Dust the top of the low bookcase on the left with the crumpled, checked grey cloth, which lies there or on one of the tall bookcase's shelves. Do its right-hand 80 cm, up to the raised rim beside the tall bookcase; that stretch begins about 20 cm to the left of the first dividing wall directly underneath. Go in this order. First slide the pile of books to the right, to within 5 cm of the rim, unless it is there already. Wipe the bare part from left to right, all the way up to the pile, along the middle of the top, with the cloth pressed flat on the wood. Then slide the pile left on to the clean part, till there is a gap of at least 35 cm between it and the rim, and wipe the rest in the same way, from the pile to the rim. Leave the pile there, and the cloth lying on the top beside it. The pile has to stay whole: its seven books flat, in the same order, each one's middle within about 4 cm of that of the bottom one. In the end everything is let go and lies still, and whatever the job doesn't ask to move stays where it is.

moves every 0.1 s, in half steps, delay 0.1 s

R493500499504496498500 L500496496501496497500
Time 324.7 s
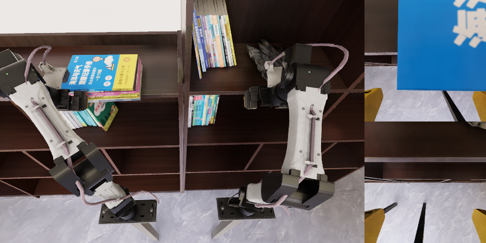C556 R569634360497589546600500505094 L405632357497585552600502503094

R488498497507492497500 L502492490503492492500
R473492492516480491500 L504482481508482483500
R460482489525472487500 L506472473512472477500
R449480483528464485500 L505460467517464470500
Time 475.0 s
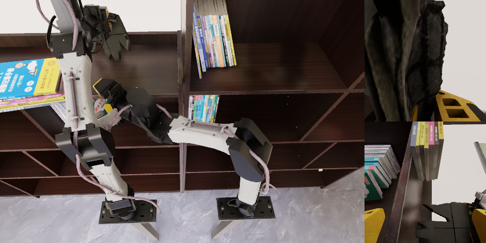C556 R434624358413503550497400500094 L437589416514522597496403523010

R581514499
R561506504
R560504502
R565510499
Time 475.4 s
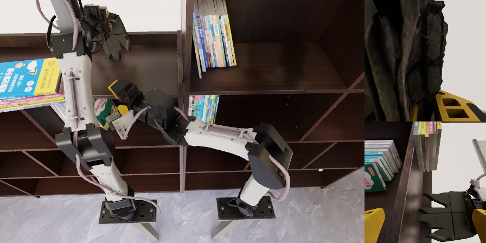C556 R445624357413503549497400500094 L437589416514522597496403523010

R578518498
R557508501
R558508498
R565516498
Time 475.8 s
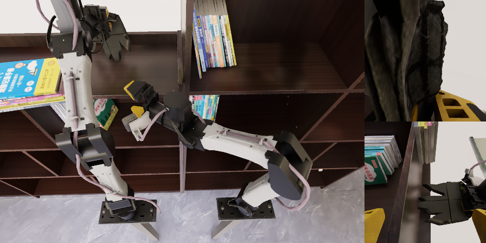C556 R457624356413502550498400500094 L437589416514522597496403523010

R577520496
R555516500
R554516498497500499500 L499506492
R562524497496500495500 L497510484496500500500
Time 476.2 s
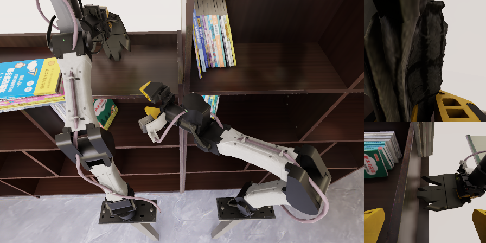C556 R469623354413500550499400499094 L437589416514522597496403523010

R577526496494502496500 L496514476493500499500
R556514497 L498512481
R553514496497500497500 L495522469491498500500
R560524497495502493500 L492534458486498498500
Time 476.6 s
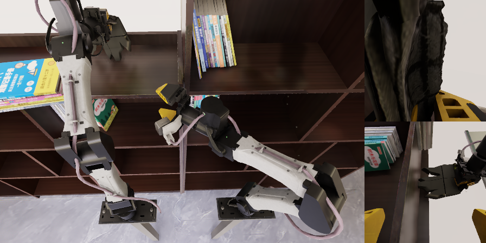C556 R481624353414500552500400500094 L438590412514523596496403524010

R575524497495506493500 L487540447484496498500
R554514498 L485528461488496499500
R551514497497504497500 L482530460488496499500
R559522500493506494500 L482540455487496499500
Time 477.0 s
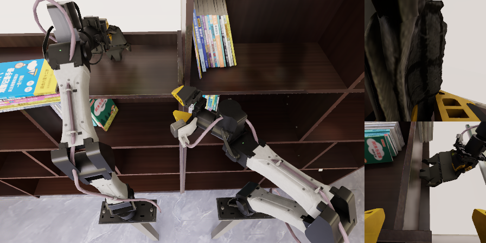C556 R493624351416501555499400500094 L438594404513529595494405530010

R574524498492508492500 L480548445482496499500
R552514499496504495500 L484534459487498499500
R550512495498504495500 L485534465488498499500
R559518496495506493500 L486546464486498498500
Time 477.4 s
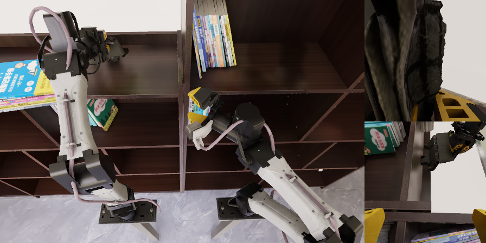C556 R505623349420503560498400502094 L436599396511535593493407536010

R574520498494508492500 L484560459481498497500
R549514498498504495500 L485544472487498499500
R546512495498500495500 L486548473487500499500
R556514493497502493500 L488560473483500497500
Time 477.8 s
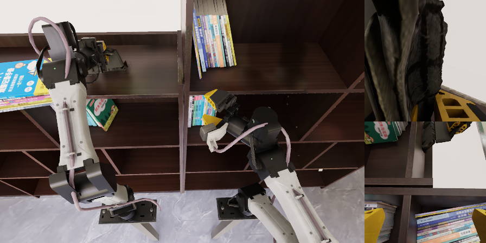C556 R517624348425505565497400504094 L435605390510542590491410542010

R563512494497504493500 L485568472481498496500
R548502490499500494500 L486574469479498496500
R535498489502496495500 L485580465477498497500
R522490490505494496500 L487566471481498497500
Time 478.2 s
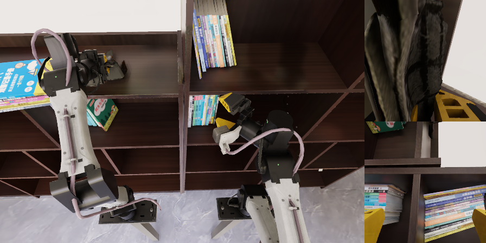C556 R528627347430510571496401509094 L434614384510550586489414551010

R508486492505492496500 L487562475483498497500
R498484496505492496500 L485570480481498496500
R497482499505494498500 L485576485478498494500
R502480504505496498500 L486564493481500496500
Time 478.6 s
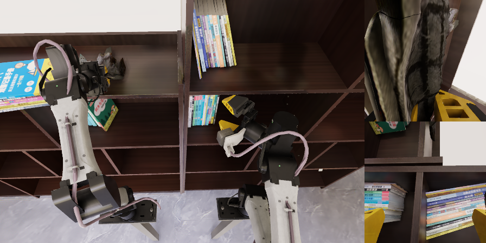C556 R530628346428510569495401509094 L434622379509555583488418556010

R502482505 L489550494486500498500
R502482505 L490542498488500497500
R501490506 L490536498489500496500
R501496508 L489532500490498498500
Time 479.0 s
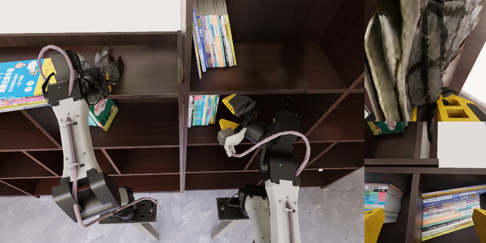C556 R530626345428509568494400507094 L433628378510560580488421560010

R502500505 L489536500490498498500
R502498504 L489538500489498496500
L489538500490498498500
L487532501490498498500
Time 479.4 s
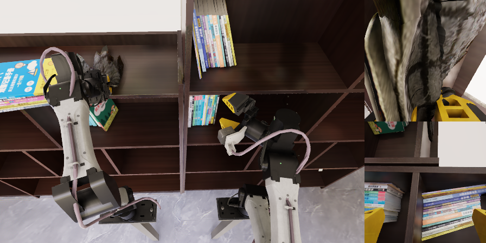C556 R530626346428510568494400507094 L433630378510561578487423562010

L487528501490498498500
L487526501492498497500
L487526501492498497500
L487526501492498497500
L489526500492498497500
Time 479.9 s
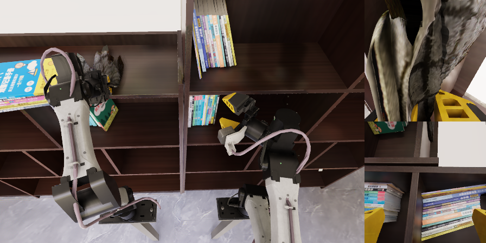C556 R530626346428509568494400507094 L433631378510562578488423562010

L492526501492498497500
L495522502492500497500
L495518502495500498500
L496514502
